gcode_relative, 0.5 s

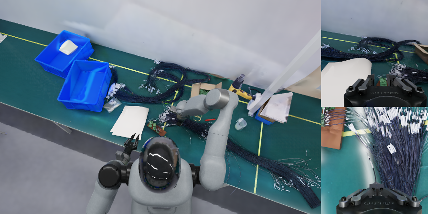R 423 -131 51, 2 -1 -100, 89 -45 2, 1. L 306 178 162, 90 -30 -32, -26 -95 15, 27. Camera -119 -12 1398, 46 2 -89, 3 -100 -1

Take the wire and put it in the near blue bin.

T1 G91 G1 X-14.5 Y8.3 Z33.5 A-2.1 B-1.7 C21.1 S0.0
T2 G91 G1 X4.8 Y-57.0 Z-4.5 A-14.2 B10.1 C-11.9 S26.3
